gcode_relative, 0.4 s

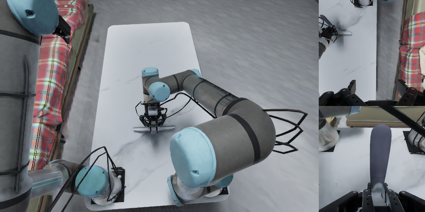R 244 0 108, -50 1 -86, 0 100 0, 26. L 378 306 568, 29 0 -96, 0 100 0, 88. Camera -138 -11 961, 52 -3 -85, -7 -100 -1

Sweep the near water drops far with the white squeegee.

T1 G91 G1 X22.3 Y-0.2 Z-1.2 A0.0 B0.0 C0.0 S0.5
